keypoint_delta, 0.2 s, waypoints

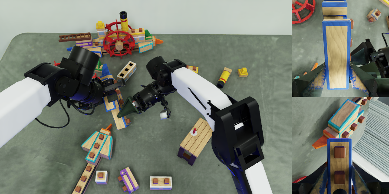R -72 611 373, -81 49 -34, -20 -76 -62, 31. L -108 543 384, 28 86 42, 92 -37 13, 31. Camera 708, 0 81 58, 100 0 0

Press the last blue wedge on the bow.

R501500500495479483507527522 L499498498471513495528490503
